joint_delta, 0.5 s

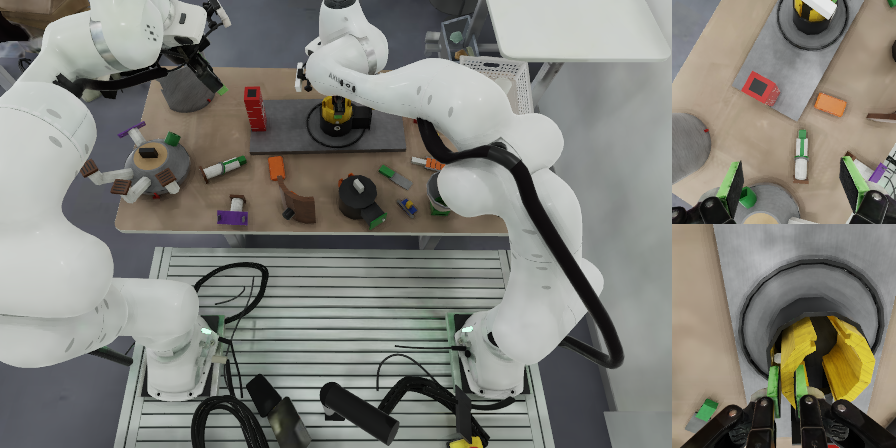R joints 42 33 -7 -79 3 111 -58, 583 1 103, 0 0 -100, 100 7 0, 11. L joints -2 -21 -5 -123 -18 117 57, 504 287 302, 23 -29 -93, -83 -55 -3, 82. Camera -192 25 1009, 43 -2 -91, 0 -100 2

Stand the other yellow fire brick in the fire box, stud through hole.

R503494501477499518503489
